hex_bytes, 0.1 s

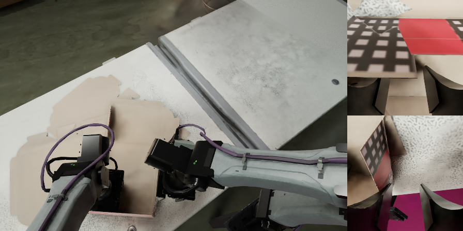R -13 642 85, -29 96 1, 95 29 -6, 43. L -160 667 94, -15 99 3, 6 -2 100, 52. Camera 685, 0 89 46, 100 0 0

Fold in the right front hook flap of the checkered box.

80080080080080080080E80080080080080080067A
